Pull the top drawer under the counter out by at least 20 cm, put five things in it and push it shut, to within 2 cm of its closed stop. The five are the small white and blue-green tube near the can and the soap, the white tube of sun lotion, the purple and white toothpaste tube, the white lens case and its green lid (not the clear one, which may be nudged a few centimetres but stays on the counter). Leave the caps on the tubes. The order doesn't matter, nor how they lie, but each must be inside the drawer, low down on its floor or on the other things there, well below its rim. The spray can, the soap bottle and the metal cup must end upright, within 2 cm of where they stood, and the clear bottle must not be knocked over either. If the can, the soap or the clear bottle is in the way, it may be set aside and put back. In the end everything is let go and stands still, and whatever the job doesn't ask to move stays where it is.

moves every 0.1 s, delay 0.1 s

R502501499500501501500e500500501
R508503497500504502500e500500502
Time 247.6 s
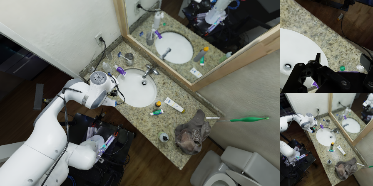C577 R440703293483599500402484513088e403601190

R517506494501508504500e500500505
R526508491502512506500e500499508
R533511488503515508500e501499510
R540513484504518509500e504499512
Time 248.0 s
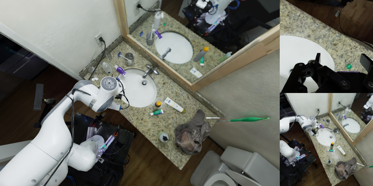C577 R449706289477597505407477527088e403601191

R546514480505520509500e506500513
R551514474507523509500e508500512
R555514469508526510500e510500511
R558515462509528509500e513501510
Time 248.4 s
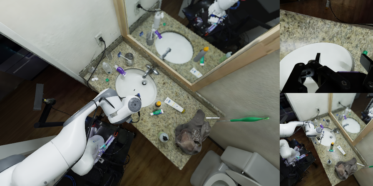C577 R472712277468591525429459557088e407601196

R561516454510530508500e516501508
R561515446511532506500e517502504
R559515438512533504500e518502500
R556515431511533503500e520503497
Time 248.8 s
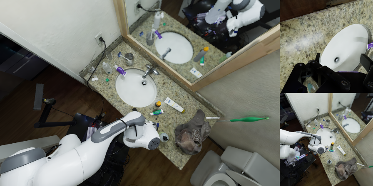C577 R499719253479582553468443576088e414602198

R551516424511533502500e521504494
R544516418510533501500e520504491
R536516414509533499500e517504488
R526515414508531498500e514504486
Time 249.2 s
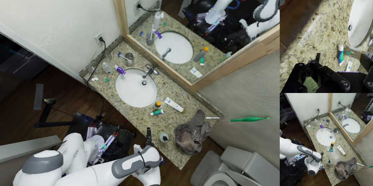C577 R518725217510573568509431572088e421603194

R518515416507529498500e513504484
R511514421505527498500e511505482
R505513429504524498500e507504481
R500511440503520498500e504503484
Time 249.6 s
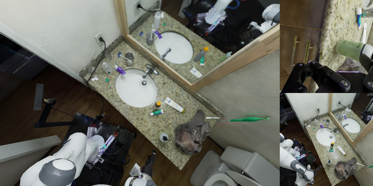C577 R523731181540567563535425557088e426605187

R497509452502516499500e504503487
R497507466501512499500e503502491
R498503482501506499500e501501495
R500502494e501501498
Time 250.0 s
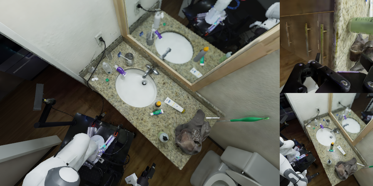C577 R521734165552564556544424547088e427606183

hold
hold
hold
hold
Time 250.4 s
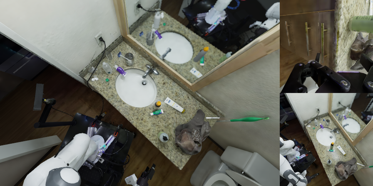C577 R522734165552564557543423547088e429607181

hold
R508512501501500499489
R517525502503500497489
R518528502504500497490
R518526499504500496487
R518521499503500496487
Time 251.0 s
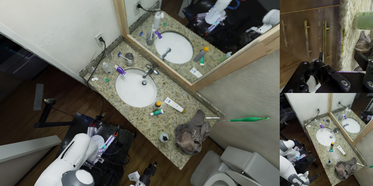C577 R528745166554559559540420543077e440613177

R519526501504500496487
R520529503504500496483
R520527502504500496489
R519525501503500497490
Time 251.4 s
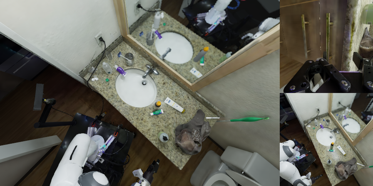C577 R536757167557553563536415539053e451623172

R520524505503500497489
R522523508503500496490
R520522509503500497492
R512514504
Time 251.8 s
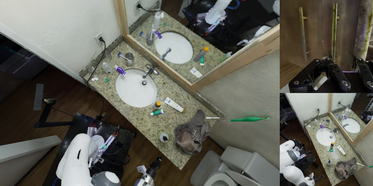C577 R544767170559548565533412535042e459632168

R509507505
R509504508
R511508510
R509509508
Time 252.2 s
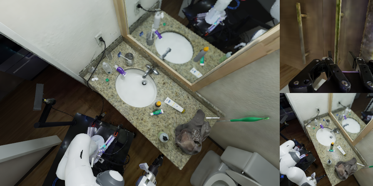C577 R548770173560547565533412534042e463636168

R507506505
R505504503
R503503503
R504503503
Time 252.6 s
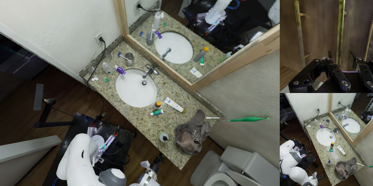C577 R550773175560547565532412534042e464638168

R504503504
R504503504
R502502503
R502501501
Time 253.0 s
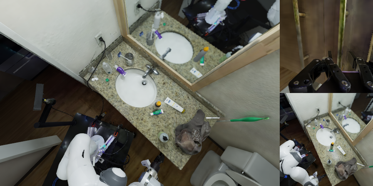C577 R552774176560547565533412534042e465639168

R502501500500500499460
R501501501500500499460
R500500501500500500460
R500499500500500500470
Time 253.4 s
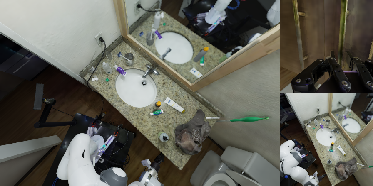C577 R552774177560547565532412534021e466640168

R500499500499500500479
R500500499499500500488
R500500499499500500488
R500500500500500500488
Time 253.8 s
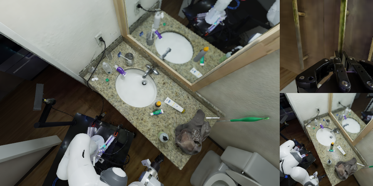C577 R552774177560547565532412534013e465639168

hold
R490500488499500501490
R479500477498500502490
R478500476
R477500475496500504490
R479501477493499506490
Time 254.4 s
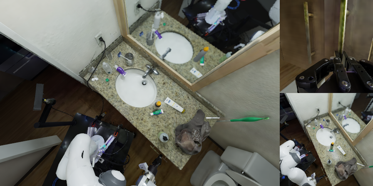C577 R544774168559549564534413536013e463637167

R477501475491500508490
R474501472492500507490
R473501471493500507490
R474501472493500507490
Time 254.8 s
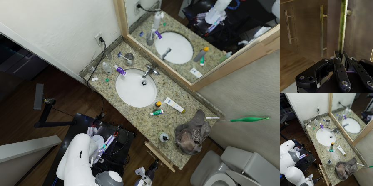C577 R535774158553562558542421545013e460633168

R474501472492500507490
R475501473492500507490
R474501473492500508490
R474501473492500508490
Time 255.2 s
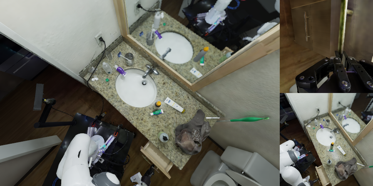C577 R525774147547573550549431553012e457629168

R474501472492500508490
R474501473493500507490
R474501472492500507490
R474502472492500507490
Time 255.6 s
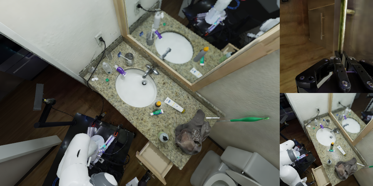C577 R515774136540581543555442560012e454626169

R475502474492500507490
R480502479494500506490
R483502483495500505490
R490502491497500503490
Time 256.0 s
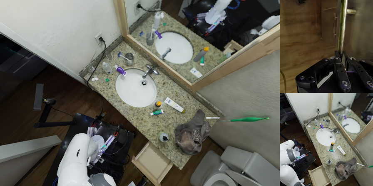C577 R507774127533587536559451564012e453625169

R496501497
R498501500499499501514
R498501499499499501513
R497501498500500501513
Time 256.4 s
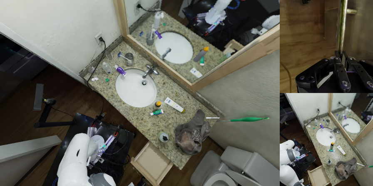C577 R506775126532588534560453565019e453625170

R497500498500500501505
R497485498
R498471499
R491454504497497502500
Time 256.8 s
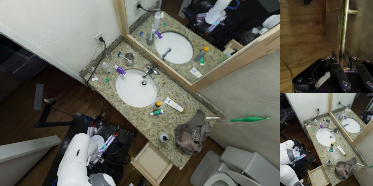C577 R505770125532588534560453565026e449621172

R483448508493494505500
R483450521491493507507
R486453530492493506507
R488460537492494506513
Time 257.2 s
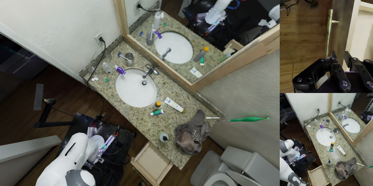C577 R500749132522594527555465576029e430609181

R490462538493495505509
R494464543493495505513
R495467543493495505507
R495468543493495505513
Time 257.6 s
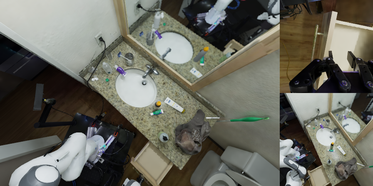C577 R498733150514597519551477583045e407602187

R495467543493495505507
R495467542492495505513
R496467543492495505507
R496468543493495505512
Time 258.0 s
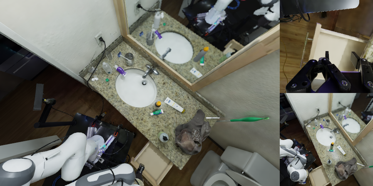C577 R497719169506599509544489589060e391602192

R496467542493495505507
R497473533494496504509
R497481524495497503500
R498493509498499502500
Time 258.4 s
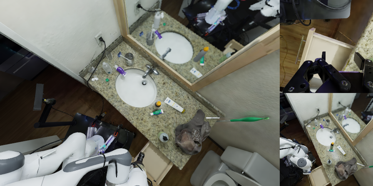C577 R497709183501600501539498592068e384603195

R499498502
R499500498
hold
hold
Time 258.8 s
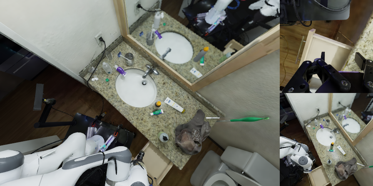C577 R496707184500600500539500592070e384603196

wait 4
R501500503500498499500e500500499
R506499510500494499500e502499498
R512499521501489498500e507498497
R518499532502484498500e514497496
R523500543503479497500e519496497
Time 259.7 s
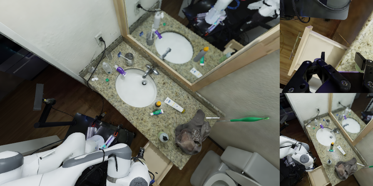C577 R500707192502600501523498597070e386603195

R525499554503475497500e522496498
R524499563503471496500e524497499
R521499572503468496500e526497501
R517501581503466495500e527498505
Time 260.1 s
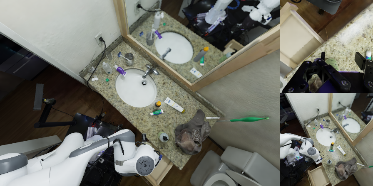C577 R510706218506600507478495597070e395601195

R512501590504464495500e529499509
R504502596505462495500e529500513
R495502599505461495500e527501517
R486504602505461494500e525502520
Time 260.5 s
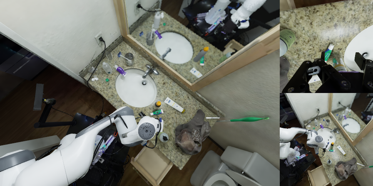C577 R512707253507599515432494573070e405601198

R476505604505461494500e522503524
R467506601505462494500e519505527
R459506596505463494500e515506528
R451506591505465494500e511506528
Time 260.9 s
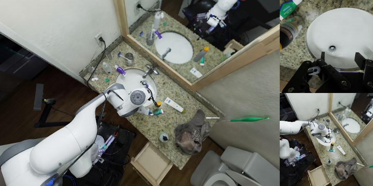C577 R497709303504596526401501513070e414603210

R447507583505467495500e507507528
R444507574506469495500e503508528
R445508564506472495500e499507527
R447507554505476496500e497507524
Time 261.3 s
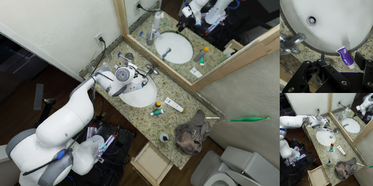C577 R472712335498594534407510465070e415606221

R453506544504480497500e497507520
R462505534503484498500e497506516
R471504523502489498500e497504511
R484502513502494499500e498502506
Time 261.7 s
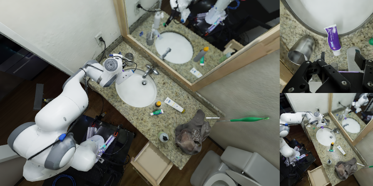C577 R455714350492593536419515444070e414608228

R496501504e500501502
hold
hold
hold
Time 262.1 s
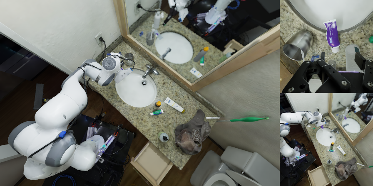C577 R454714351492593537420516442070e414608229

hold
hold
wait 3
R499514506
R499528511
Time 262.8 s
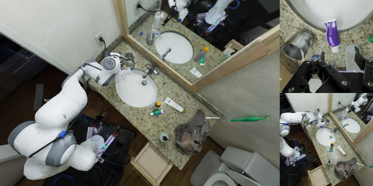C577 R454716352492592537420516442070e414609231

R500531514
R500527514
R498525513
R498530513
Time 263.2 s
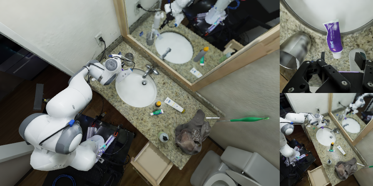C577 R453729357492593537420516442070e417614239

R499533514
R498530514
R497527513
R498522511
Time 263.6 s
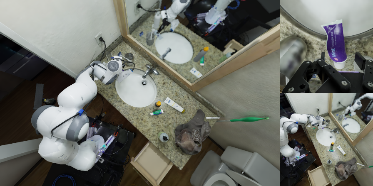C577 R453741361492593537420516442070e419620246

R499517509
R499509506
R499504504
R499500502500499500460
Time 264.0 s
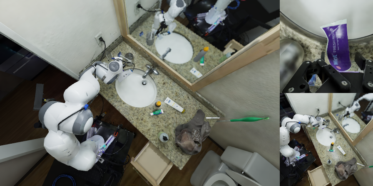C577 R452748364492592537420516442070e421625251

R500500501500499500460
R500500500500500500460
R500500501500500500460
R499500500499500500460
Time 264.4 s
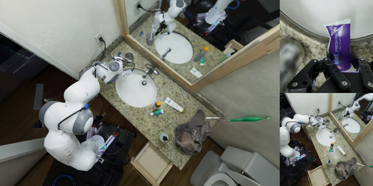C577 R452748365492592537420516442047e421625251

R499500500499500500460
R503489496500500500460
R507478492500500500460
R512462484
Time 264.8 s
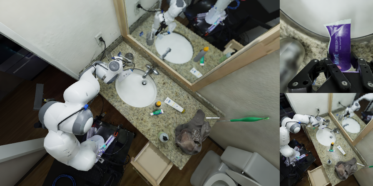C577 R453744364492592538420517442047e420622248

R513455480
R515454479
R515457479
R513468484
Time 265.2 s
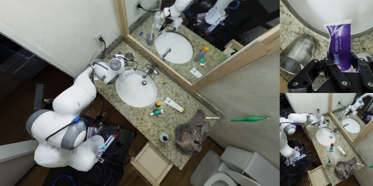C577 R460725356492592538420516442047e419614238

R510477487
R504491494
R501497498
R500500499
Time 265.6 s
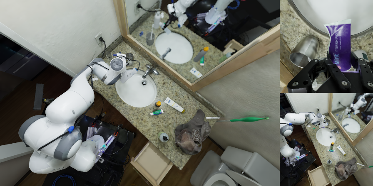C577 R462719353491592537420516442047e418611233

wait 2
R504502485499504500490
R508503471499508500490
R508502468499508500490
R506501470499508501490
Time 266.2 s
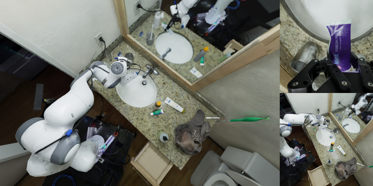C577 R465720344494593537415515449047e417609229

R507503470499509501490
R510504466500509501490
R508503466500509501490
R508503467499509501490
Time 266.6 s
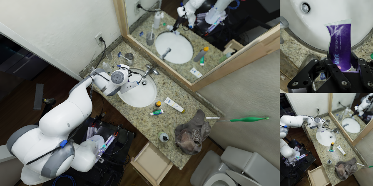C577 R469722330497593536409513461047e414606221

R508503467499509501490
R508503467499509501490
R508502466499509501490
R508503467499508501490
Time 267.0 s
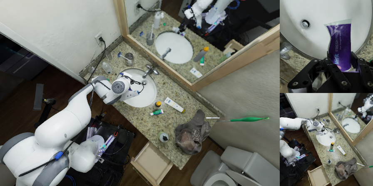C577 R473724316500594535404510473047e412604214

R508503467500508501490
R509503467500509501490
R508503467499509501490
R508502467499508501490
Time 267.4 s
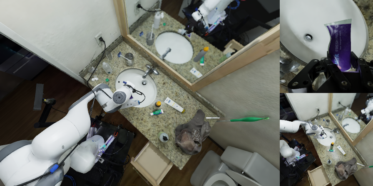C577 R477726302503594534401508486047e410602207

R509502467499508501490
R509503467499508500490
R508503468499508500490
R508503467499509501490
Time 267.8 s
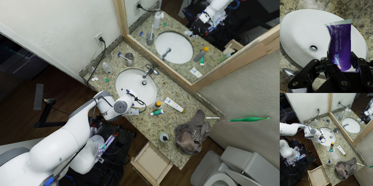C577 R480727290506594532400507497046e408601202

R509503467499508501490
R509503467499508501490
R508503467500508501490
R509502467500508501490
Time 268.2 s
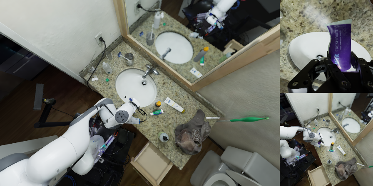C577 R485729274509595530401505511046e405601196

R509502467499508501490
R509503467499508501490
R508503468499508501490
R508503467499508501490
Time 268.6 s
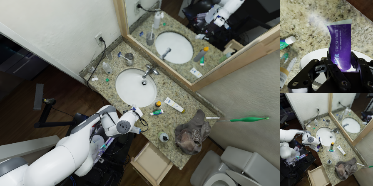C577 R489730260511595528403504523046e403601192

R509503468499508501490
R509503468499507501490
R509502468499507501490
R508502467499508501490
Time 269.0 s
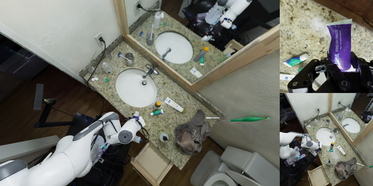C577 R493732246513596526406503534046e401601189

R508503467500508501490
R508503468500507501490
R509503468499507501490
R509503468499507501490
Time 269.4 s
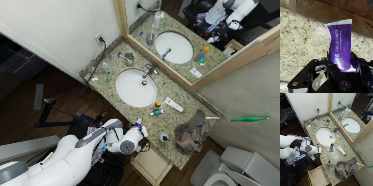C577 R497733232515596524411502545046e400601188

R509504468499507502490
R510504467499507502490
R511503467499507501490
R510503468499507501490
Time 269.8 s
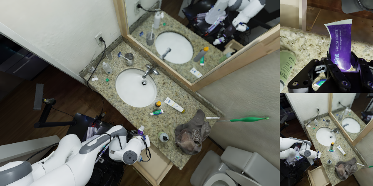C577 R501735220515597521416501554046e401601188

R510504468499507501490
R511504468499507501490
R511503468499508501490
R510504468499508501490
